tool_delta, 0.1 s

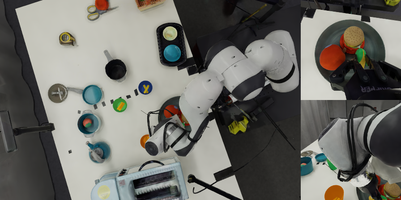R 158 1324 -43, 44 86 25, 49 0 -87, 32. Camera 1369, 0 100 8, 100 0 0

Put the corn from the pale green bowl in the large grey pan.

R492501505500500501468
